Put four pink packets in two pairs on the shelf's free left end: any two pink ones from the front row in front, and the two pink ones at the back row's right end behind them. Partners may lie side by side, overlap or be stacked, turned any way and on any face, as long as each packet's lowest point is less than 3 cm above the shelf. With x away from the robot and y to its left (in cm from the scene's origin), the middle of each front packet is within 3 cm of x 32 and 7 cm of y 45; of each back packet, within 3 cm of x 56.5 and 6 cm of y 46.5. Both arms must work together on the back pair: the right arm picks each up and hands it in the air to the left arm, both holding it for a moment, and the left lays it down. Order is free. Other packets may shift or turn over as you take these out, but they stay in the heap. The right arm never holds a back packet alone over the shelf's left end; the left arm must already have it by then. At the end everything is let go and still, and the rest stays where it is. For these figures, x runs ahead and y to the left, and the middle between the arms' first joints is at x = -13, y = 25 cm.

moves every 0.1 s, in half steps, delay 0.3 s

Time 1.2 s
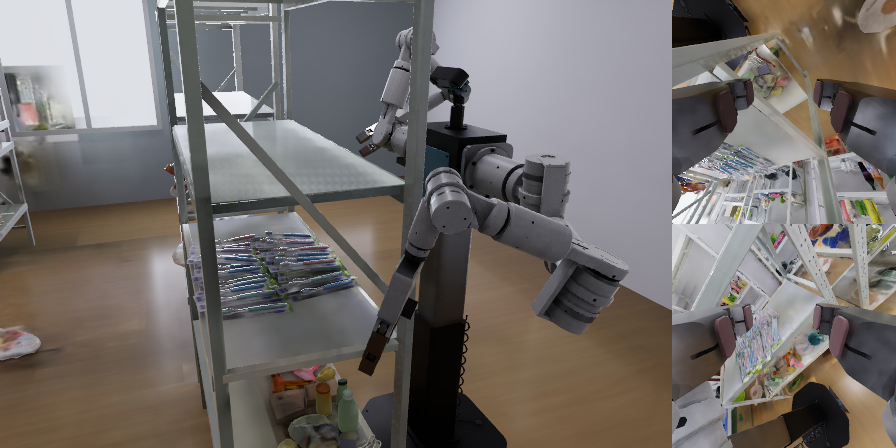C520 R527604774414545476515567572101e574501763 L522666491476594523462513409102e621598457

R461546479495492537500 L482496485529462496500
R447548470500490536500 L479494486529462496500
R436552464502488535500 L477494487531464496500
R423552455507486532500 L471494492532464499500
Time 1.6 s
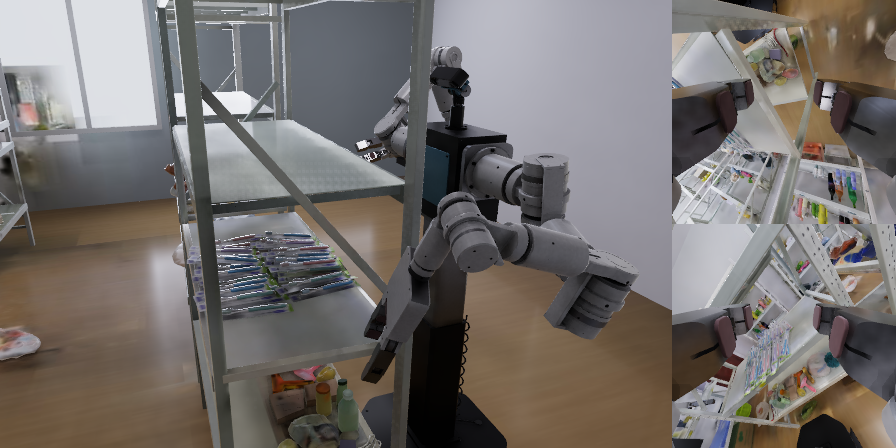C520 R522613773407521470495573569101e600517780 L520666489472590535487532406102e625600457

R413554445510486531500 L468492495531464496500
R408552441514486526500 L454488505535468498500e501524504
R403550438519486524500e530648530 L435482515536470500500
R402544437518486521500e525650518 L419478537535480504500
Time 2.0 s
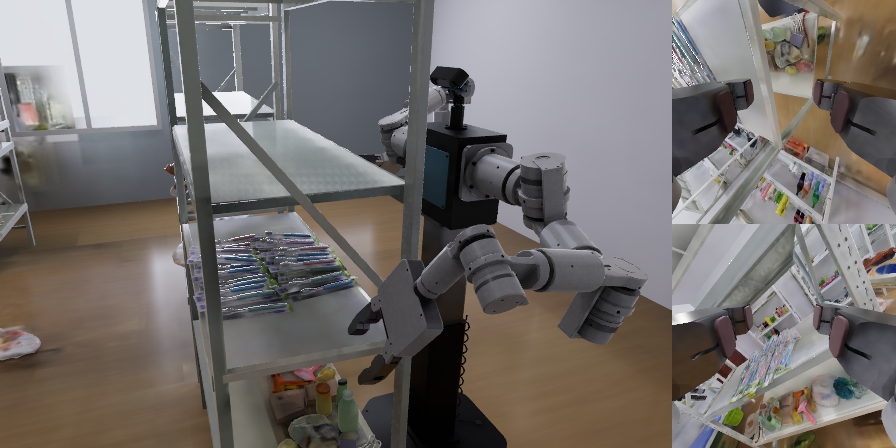C520 R506626765408496461468563570101e618549797 L514664487462579547518556419102e630603457

R400538441517488519500 L404472553531490507500
R399538438515490516500 L402476565529496508500
R400534436512490513500e477634511 L401478573529498508500
R398530435512490509492e474630501 L408486579527500508500
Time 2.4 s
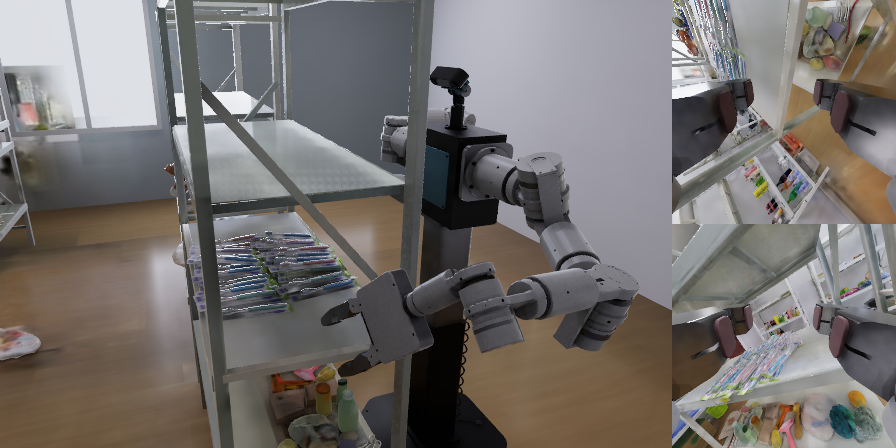C520 R485636752414487451451546574101e623581804 L499660492451565558531575442102e626609458

R395526439512492507492 L412490585525500507500
R395524437509494503496 L420496592525502507500
R396520435508494503500e437610498 L425498596525504507500
R393518436506494500496e433608491 L431492603523504506500
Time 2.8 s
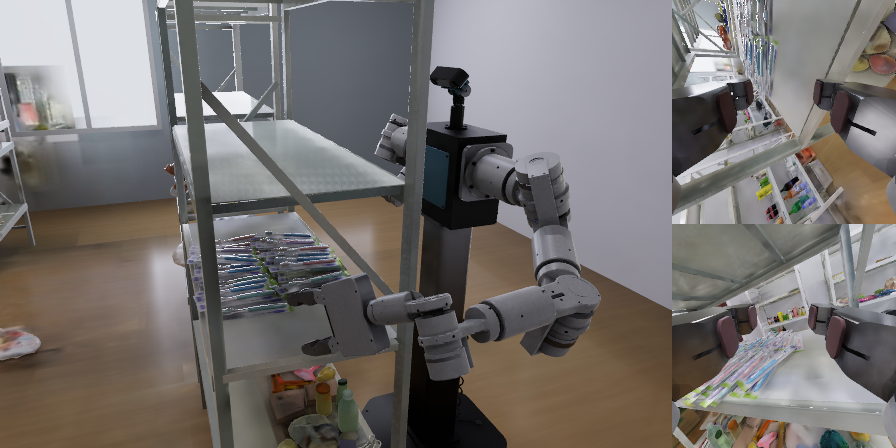C520 R462644739418486444443533575092e616608808 L478656509447548570527588460102e612617462

R392514440505496498500 L440486606523506506500
R393510436505496493495 L450474609524506504500
R392510433503496491494 L455466612523504500500
R394512434505496491493e396564494 L467458609523504500500
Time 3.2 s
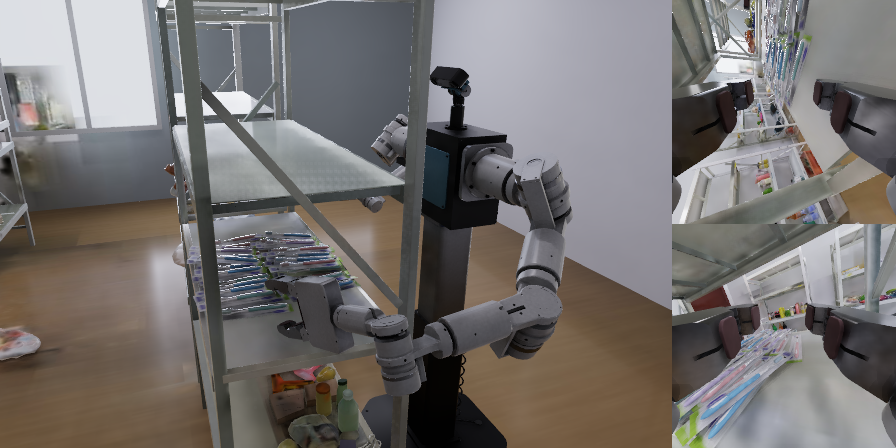C520 R439649726421489440440528575082e601629809 L463655530447532579522595477102e599626470

R396512435508496490493e388554492 L473452609523504502500
R401516439513498488494 L480448608522504499500
R409520440517498487500 L483444606522504499500
R424524445524496487496 L489456579515504499500
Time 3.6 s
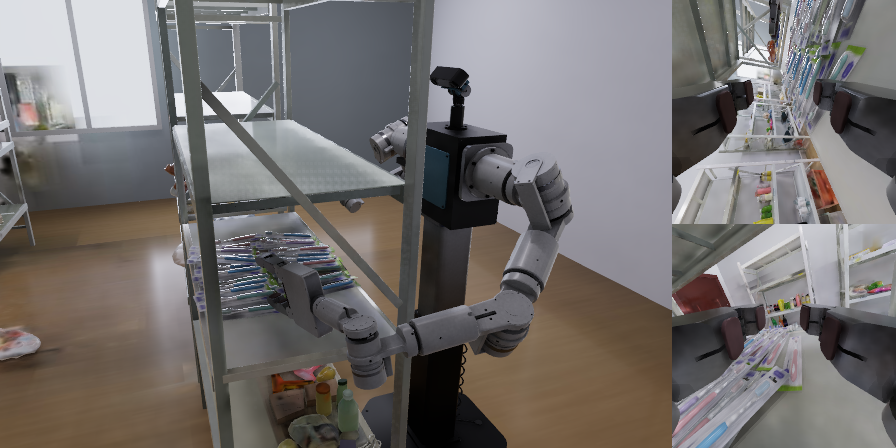C520 R416652713421497438440530574065e579642809 L454648554449516585521598493102e590634479

R435526451527496489500 L496470552509502499500
R453530460532496488500 L496482522
R464534464536496488500 L499494504
R478536473540496489496 L497496497
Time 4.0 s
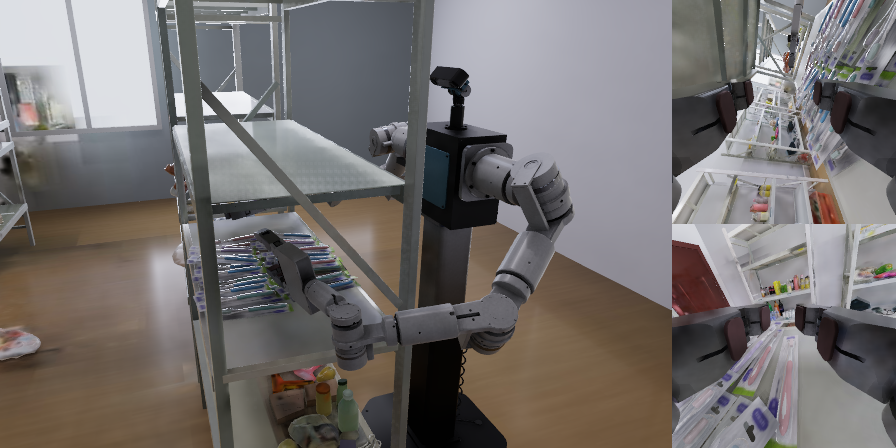C520 R397657701423515438442524578051e553641812 L451639573452505587522597506102e586639485

R490534480540496489495 L496496499
R495526490531496492500
R498510493518498496500
R501506496510500497500
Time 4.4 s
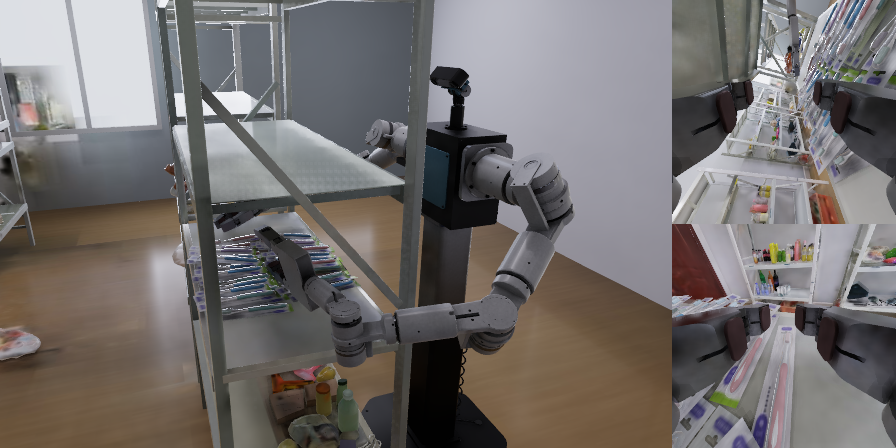C520 R390665694427539443442508581049e530626815 L451638575452504588522597507102e586639485

R503506499
R500506500
R502508501
R501508503
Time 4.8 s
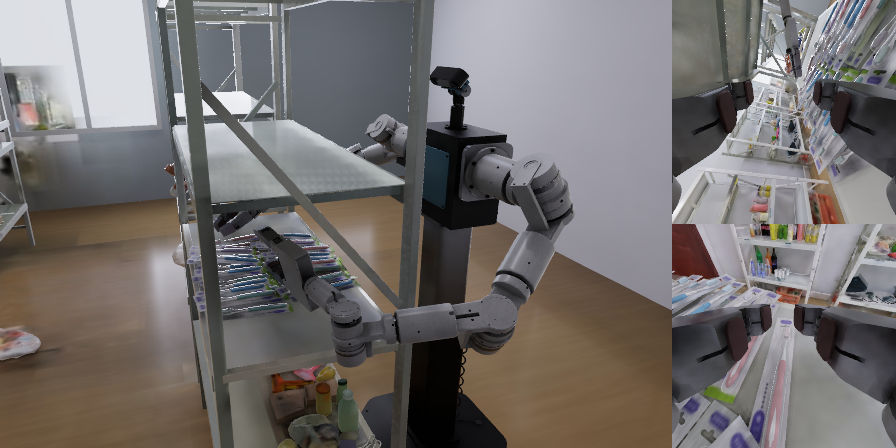C520 R390667693429548448441500580045e521619814 L451638575452504587522597507102e586639485

R501510503
R502506501
hold
hold
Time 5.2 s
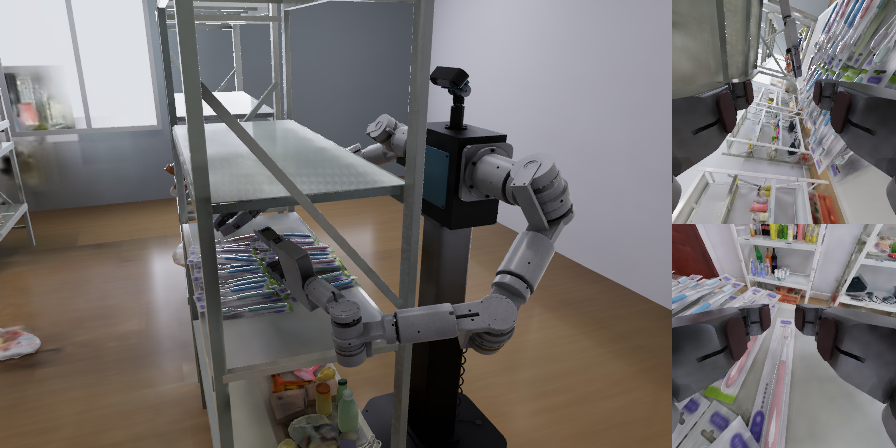C520 R390667693429548448441500580048e521619814 L451638575452504587522597507102e586639485

hold
hold
R492516499504500495500
R485532499507502488500
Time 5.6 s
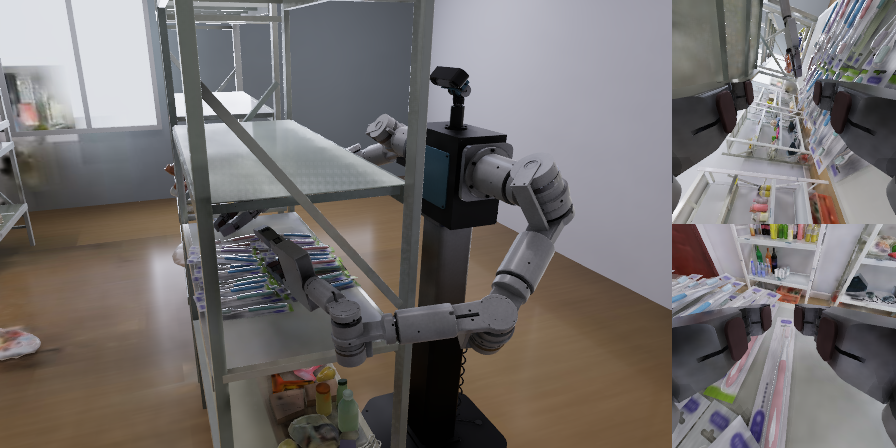C520 R390667692429548448441500580045e520619814 L451638575452504587522597507102e586639485

R484532496507502488496
R485528495505500491495
R492518497503500497493
R498506499500500500493e500516494
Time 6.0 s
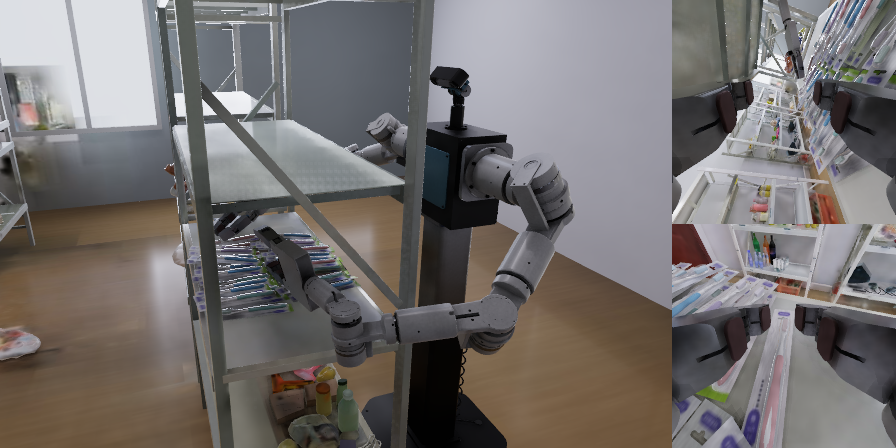C520 R389673693432554451441501581046e517619812 L451638575452504587522597507102e586639485

Re503514497
hold
hold
hold
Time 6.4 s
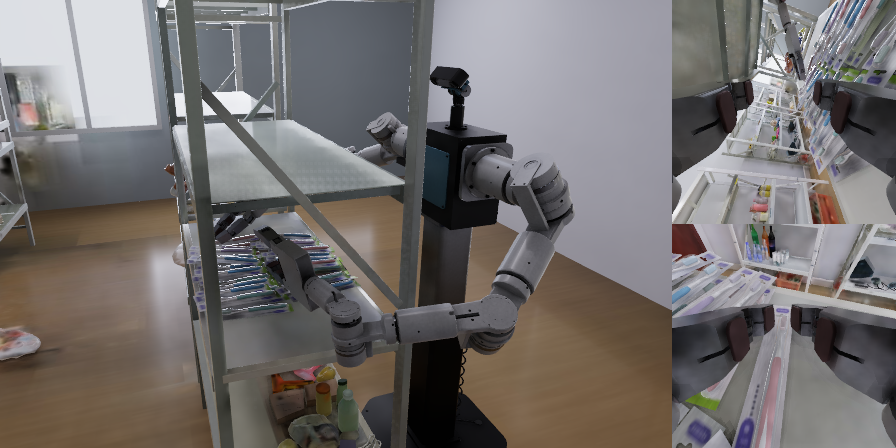C520 R387676693433557451441500581036e514621809 L451638575452504587522597507102e586639485

hold
hold
hold
hold
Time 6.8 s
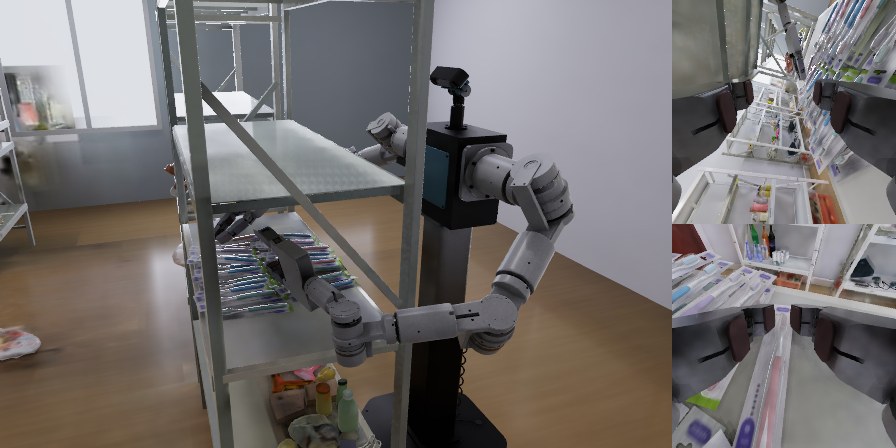C520 R387676693433557451441501581035e514621809 L451638575452504587522597507102e586639485

hold
hold
R500504500
R500504500
R500506500
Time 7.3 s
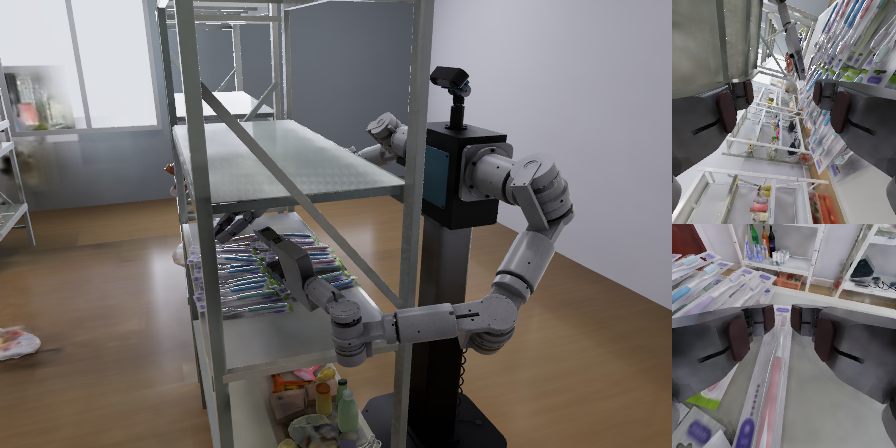C520 R387676693433557451441501581035e514621809 L451638575452504587522597507102e586639485

R500506500
hold
R500504500
R500504500e502514494
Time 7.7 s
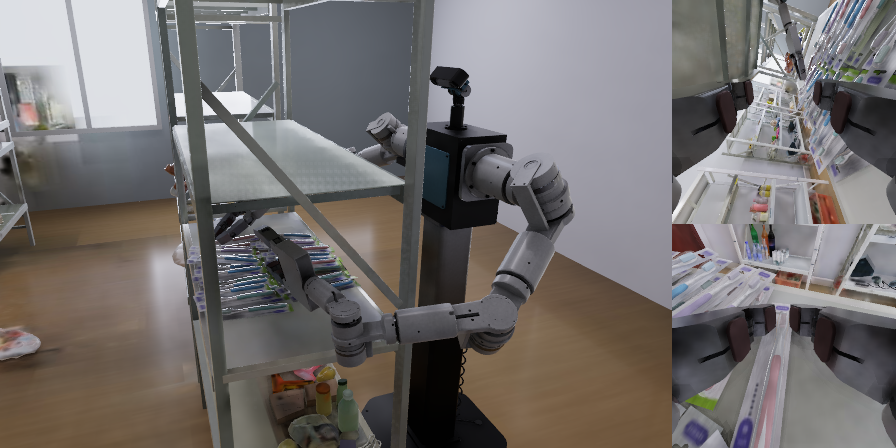C520 R387677693433557452441501581032e514622809 L451637575452504587522597507102e586639485

R500504500e502516494
R501506498
R500506500
hold
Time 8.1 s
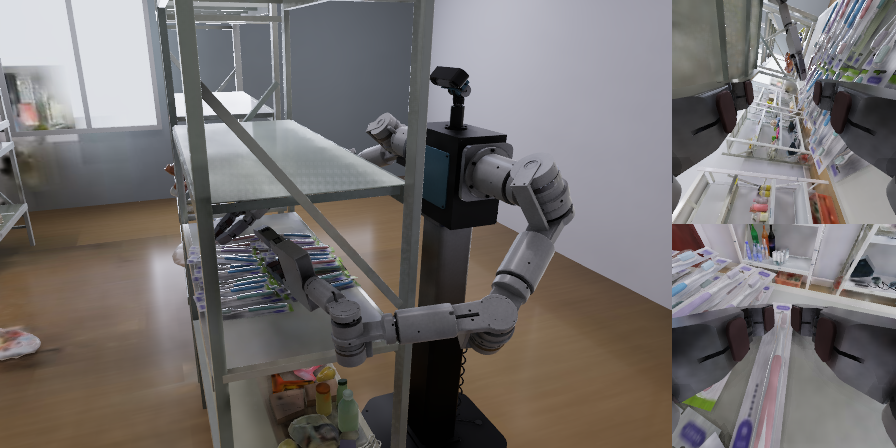C520 R387678693433557451441501581036e514623809 L451637575452504587522597507102e586639485

R500500500
hold
hold
hold
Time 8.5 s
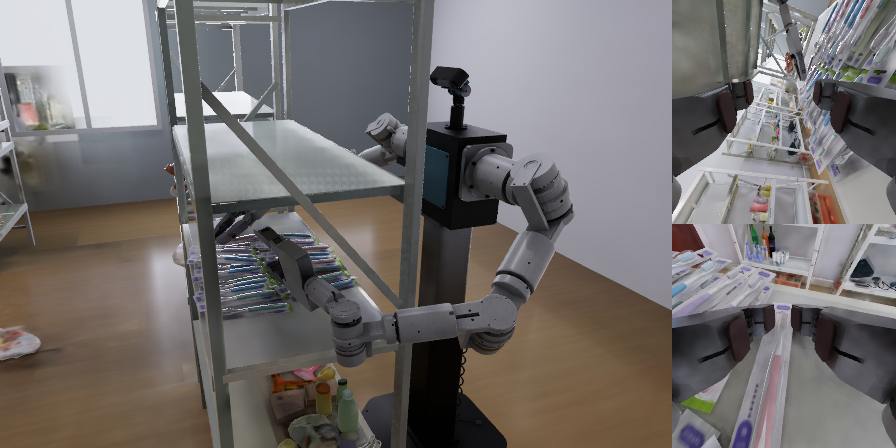C520 R387678693433556451441501581035e515624808 L451637575452504587522597507102e586639485

hold
R500502500500500500495
R500504500500500500495
R500504500500500500494
R500504500
R500504500500500500505
hold
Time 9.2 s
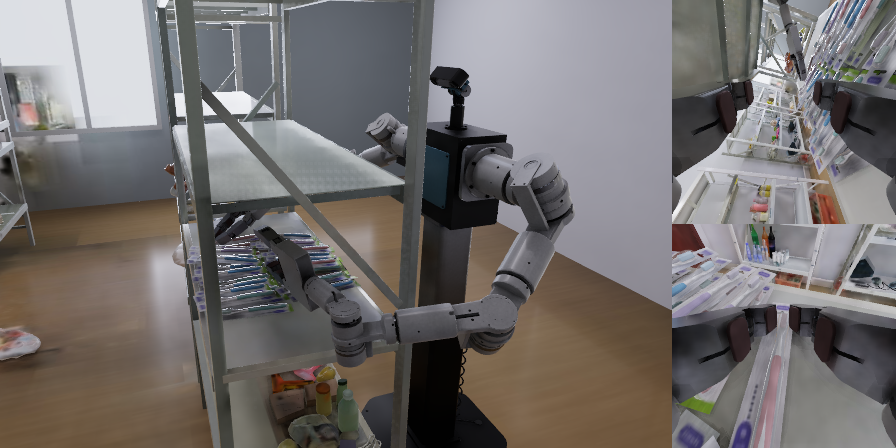C520 R387678693433556451441501581028e515624808 L451637575452504587522597507102e586639485

hold
hold
hold
hold
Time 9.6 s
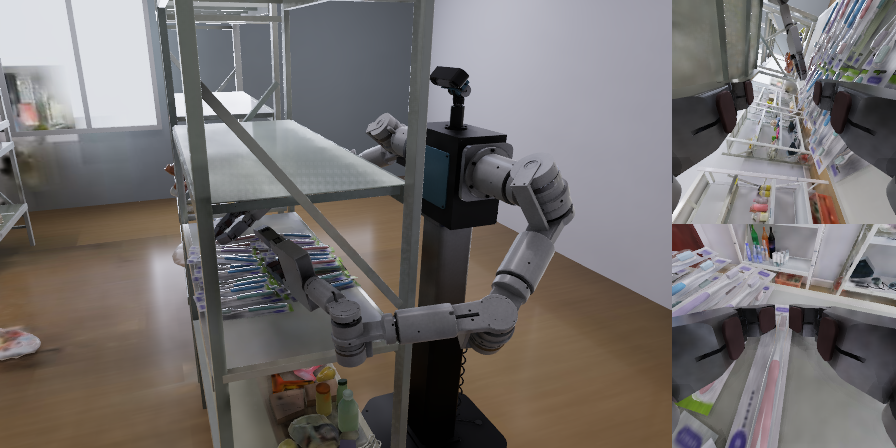C520 R386678693433556451441501581021e515624808 L451637575452504587522597507102e586639485

R492490497
R483480494499500502500
R463468485498500506500
R451462478495502507500
R453448477492502510500
R459440479491500514500
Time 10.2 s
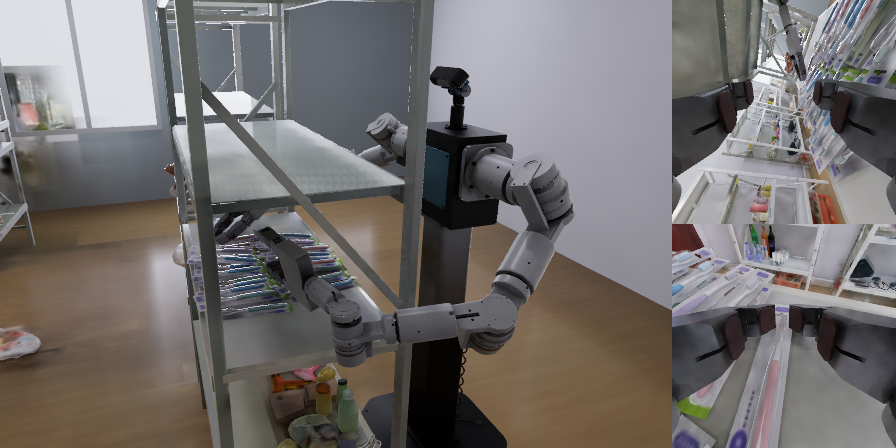C520 R384677692433556451441500581021e513625807 L451637575452504587522597507102e586639485

R465424485487500519500
R474414489484500522500
R486434493487500519500
R491450497489500513500
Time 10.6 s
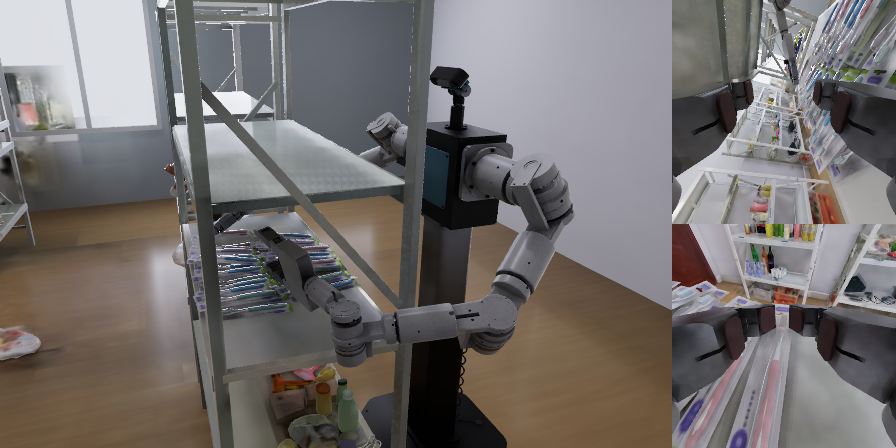C520 R374665688428546449442500581021e510627804 L451637575452504587522597507102e586639485

R496476499494500504500
R499496502
hold
hold
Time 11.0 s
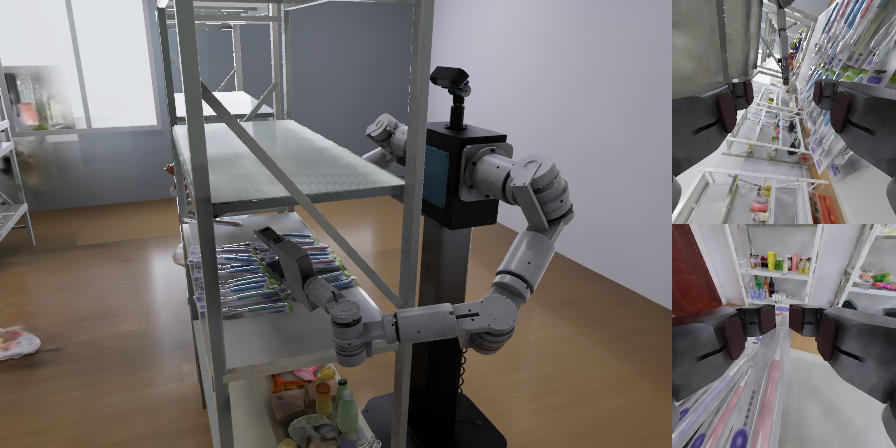C520 R371651686423532445442500581021e514631804 L451637575452504587522597507102e586639485

hold
R503488491491500497500
R506480483482500491500
R514466460468498482500 L500502500
R524458440454498473500
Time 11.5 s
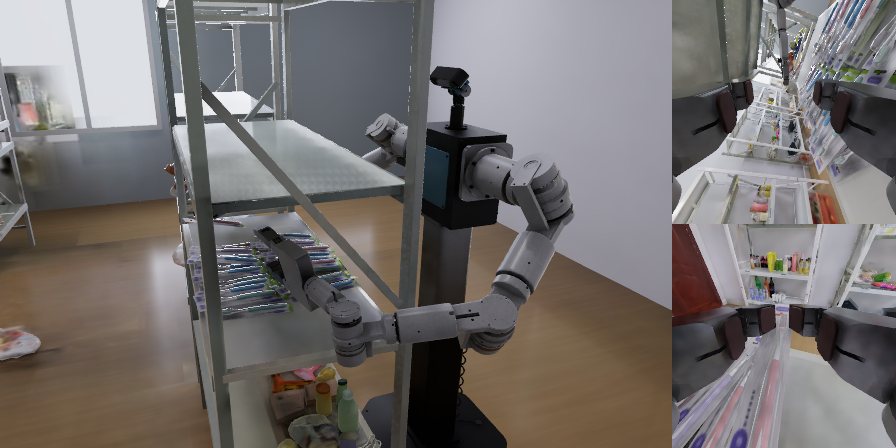C520 R371651686423532445442502581021e514631804 L451637575452504587522597507102e586639485

R536456417453498470500 L500502500
R545464399456496469500 L501502498
R550474386462492469500
R554484381466492471500 L500504500
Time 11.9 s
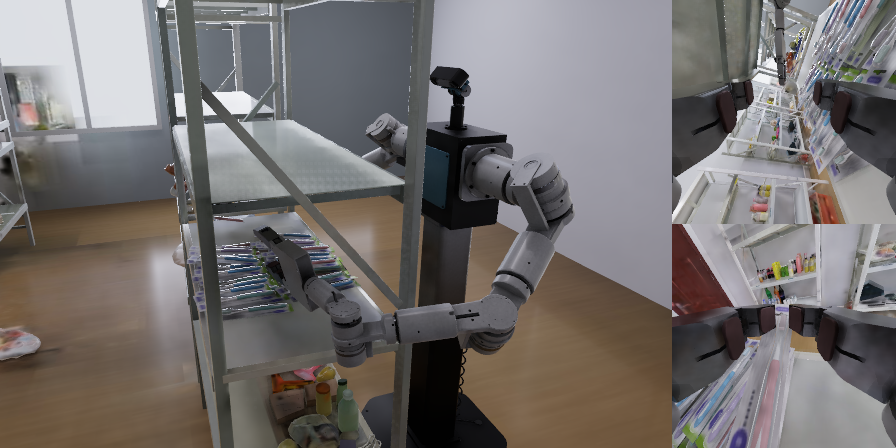C520 R375645676429528436444533576021e513632802 L451638575452504587522597507102e586639485

R554490379470492472500e480550433
R557496376474490472500
R557498382474492472500 L502502501
R557500384472494471500
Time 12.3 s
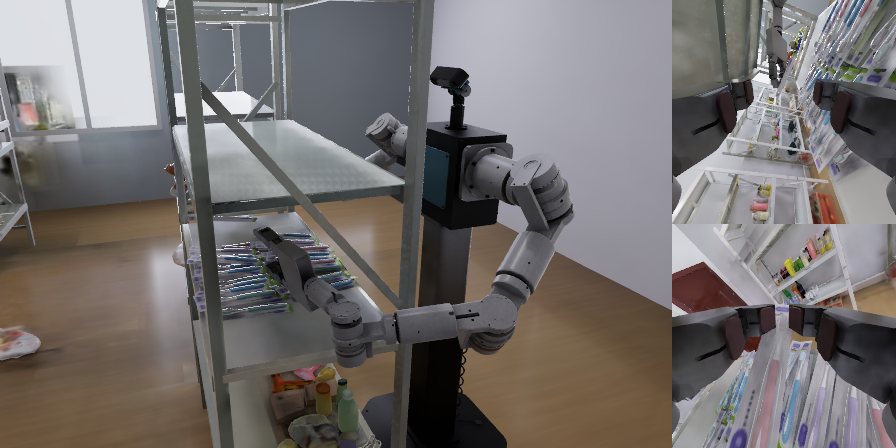C520 R386639652438524425452564560021e508640792 L451638575451504587522597507102e586639485

R559500383472494471500 L501504498
R558506387472492471500
R556508393472492471500
R556508397472494471500e524550415 L500502500
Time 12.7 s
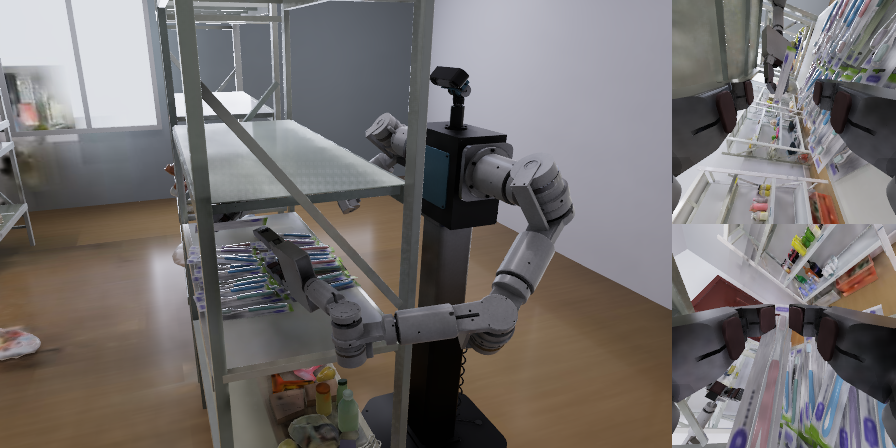C520 R398639627447520417466584542021e505650776 L451638575451504587522597507102e586639485

R556508399472496471500e531550413 L500502500
R554508403475496470500 L500504500
R552510408476494472500
R548508413475496474500
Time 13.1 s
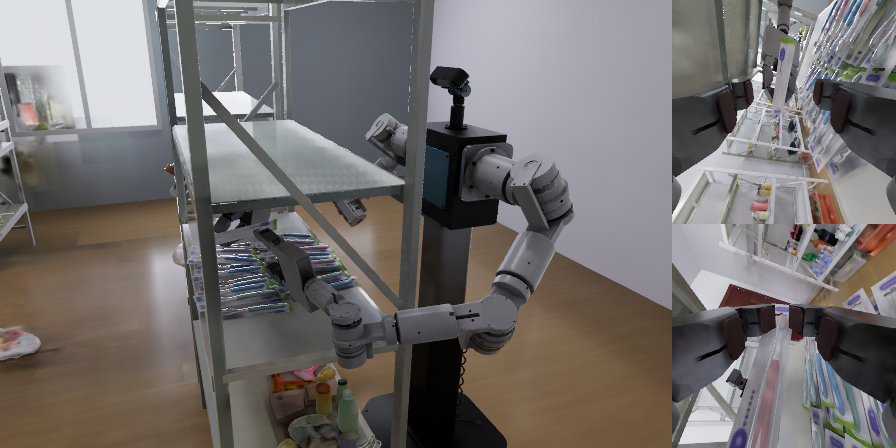C520 R410641605455513412485596522021e509660760 L451638574451505587522597507102e586640485

R536508436482498479500e534524442
R526504458488498485500
R511502481494498494500
R504502495
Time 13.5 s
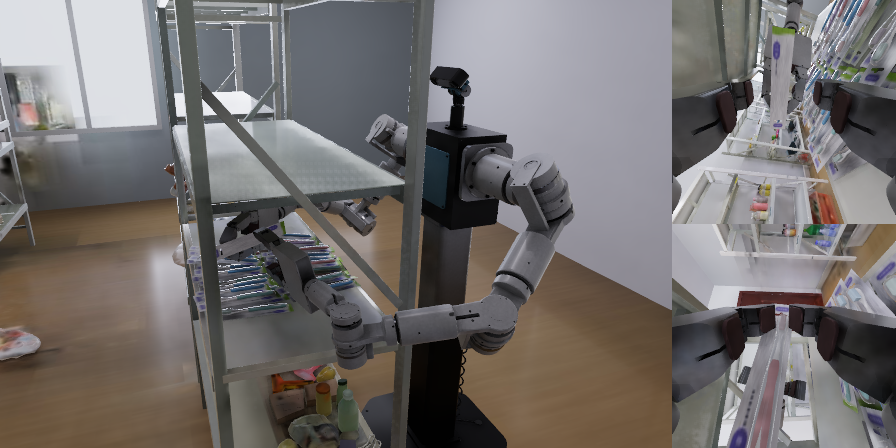C520 R420643586460506409505600504021e515667745 L451639575451505587522597507102e586640485

hold
hold
hold
L495496513500500500494
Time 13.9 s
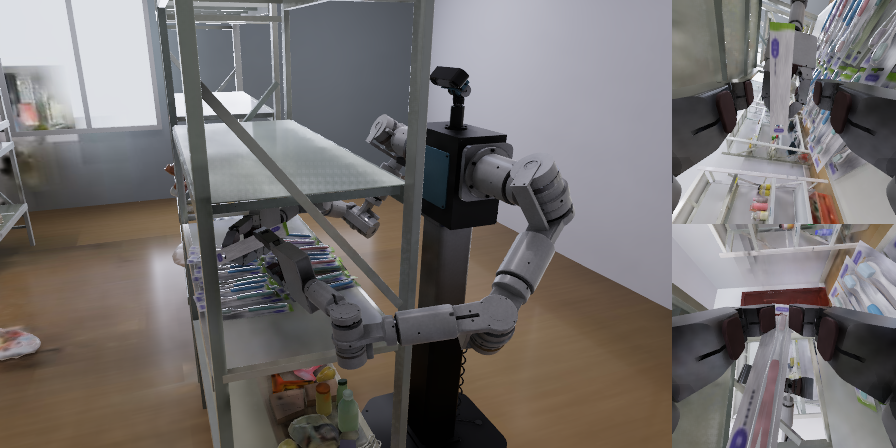C520 R422644582461504408510600500021e517668741 L451639575451505587522597507102e586640486

L488492528499500502494
L480492544499498504492
L473492556499498504490
L474494554499500502496
L474500548500500500494
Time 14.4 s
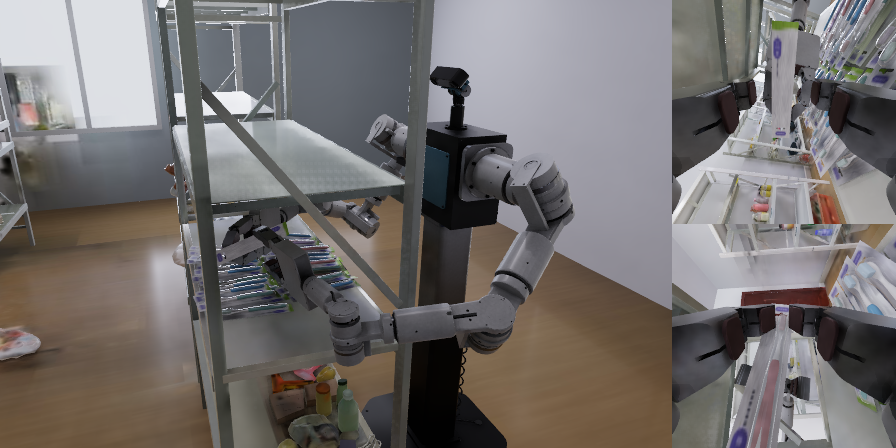C520 R422644582461504408510600500021e517668741 L449637578451504587521598508090e585640487

L481500536
L489500524
L496498511
hold
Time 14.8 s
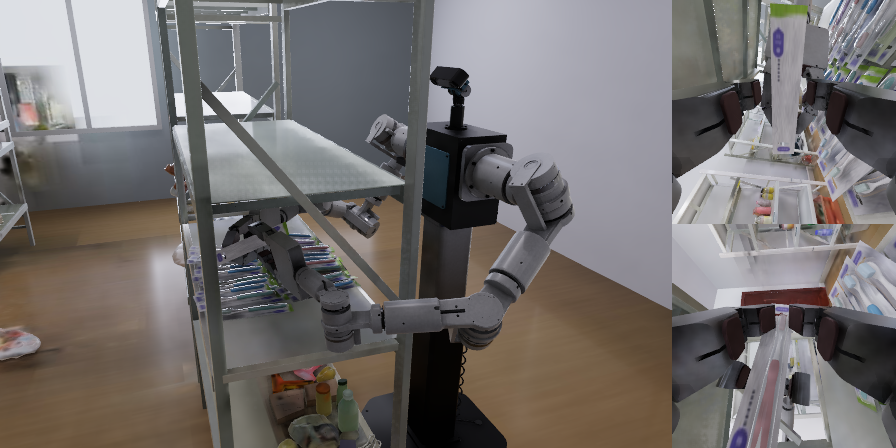C520 R422644582461504408510600500021e517668741 L444637589450503587519598507081e581641491

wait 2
L499504504500500500490
L497508508500500500490
L497506508500500500488
L498502506500500500489
